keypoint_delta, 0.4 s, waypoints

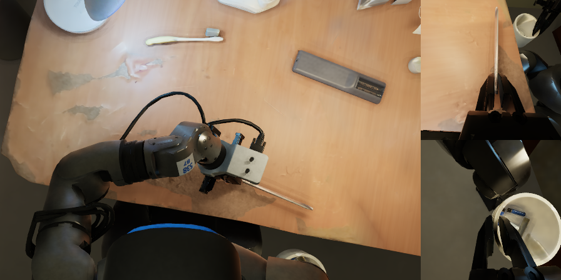R 212 895 -259, -46 85 25, 51 2 86, 10. L 113 821 -25, 54 75 -38, -38 -19 -91, 6. Camera 852, 7 100 6, 100 -7 0

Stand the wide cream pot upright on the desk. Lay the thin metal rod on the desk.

R504407502506499511496499494 L423497517529503549518496540
